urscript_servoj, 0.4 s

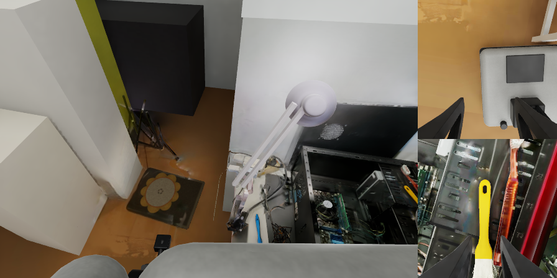R joints 18 68 24 -81 28 37 -46, 380 -622 215, 41 3 -91, 10 -100 1, 29. L joints 59 24 4 -139 5 60 0, 197 198 62, 26 -2 -97, -3 -100 1, 50. Torso joints 708. Base. Camera 66 60 803, 69 1 -72, 1 -100 0
servoj([0.3164, 1.1947, 0.4162, -1.4167, 0.4966, 0.6504, -0.7960]) # right
rq_move(174) # right
servoj([1.0369, 0.4235, 0.0735, -2.4193, 0.0946, 1.0506, 0.0058]) # left
rq_move(113) # left
set_torso([0.708])
set_base([0.000, 0.000, 0.0000])

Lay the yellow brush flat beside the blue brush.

servoj([0.3164, 1.1923, 0.4113, -1.4146, 0.4939, 0.6482, -0.7960]) # right
rq_move(169) # right
rq_move(112) # left
set_base([0.000, 0.000, -0.0003])
